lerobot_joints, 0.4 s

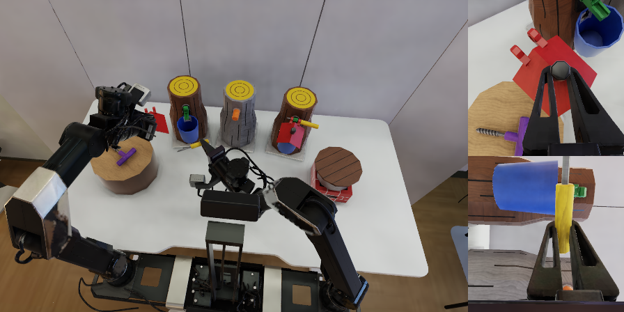R joints 56 126 -59 -69 -12 -94, 342 110 161, 73 68 3, -7 2 100, 12. L joints -11 85 -80 32 -2 11, 347 257 246, 77 -18 -61, -33 -93 -14, 14. Camera -154 -17 865, 55 4 -83, 10 -99 3
{"right_j1.pos": 55.7, "right_j2.pos": 126.2, "right_j3.pos": -58.9, "right_j4.pos": -68.9, "right_j5.pos": -12.4, "right_j6.pos": -93.6, "right_grip.pos": 13, "left_j1.pos": -11.1, "left_j2.pos": 85.4, "left_j3.pos": -80.0, "left_j4.pos": 31.6, "left_j5.pos": -2.4, "left_j6.pos": 11.0, "left_grip.pos": 15}

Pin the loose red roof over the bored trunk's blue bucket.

{"right_j1.pos": 48.0, "right_j2.pos": 133.4, "right_j3.pos": -68.2, "right_j4.pos": -78.5, "right_j5.pos": -15.5, "right_j6.pos": -95.9, "right_grip.pos": 0, "left_j1.pos": -28.7, "left_j2.pos": 87.5, "left_j3.pos": -84.4, "left_j4.pos": 32.0, "left_j5.pos": 5.6, "left_j6.pos": 8.6, "left_grip.pos": 0}
